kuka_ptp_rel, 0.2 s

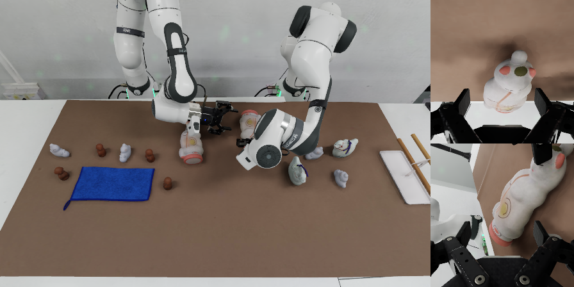R joints -73 -21 108 -139 109 108 -69, 333 64 95, -16 92 -37, 38 -29 -88, 84. L joints -21 32 -13 -89 -9 81 -23, 421 144 62, -70 6 -71, -7 -100 -1, 86. Camera 1036 -40 875, -59 2 -80, 1 100 2

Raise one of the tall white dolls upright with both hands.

R: GRIP(84.8)
L: PTP_REL {A1 -0.21, A2 0.04, A3 -0.06, A4 -2.24, A5 -0.09, A6 2.30, A7 0.20}
L: GRIP(85.5)
